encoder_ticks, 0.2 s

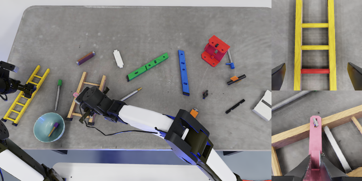R joints 61 134 99 -8 3 3, 316 223 44, 40 59 -70, 83 -56 -1, 9. L joints 34 111 76 -34 23 50, 385 492 46, 45 -14 -88, -32 -95 -1, 77. Camera 13 15 839, 41 1 -91, 2 -100 0
2738,3572,3169,1959,2086,2082,9,2440,3315,2909,1659,2310,2615,77

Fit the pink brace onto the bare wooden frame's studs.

2770,3584,3190,1934,2172,2164,0,2440,3315,2909,1659,2310,2615,77
